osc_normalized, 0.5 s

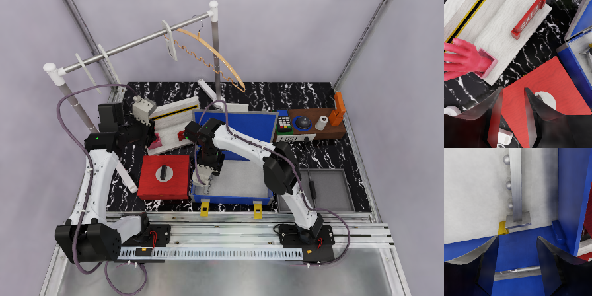R 262 54 81, -12 8 -99, 24 97 5, 46. L 300 268 224, 67 -38 -64, -52 -85 -2, 25. Camera -171 12 947, 50 0 -86, 0 -100 0

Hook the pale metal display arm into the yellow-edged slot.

[-0.005, -0.006, -0.006, -0.005, 0.000, -0.001, -0.09, 0.000, 0.000, 0.000, 0.000, 0.000, 0.000, 0.41]
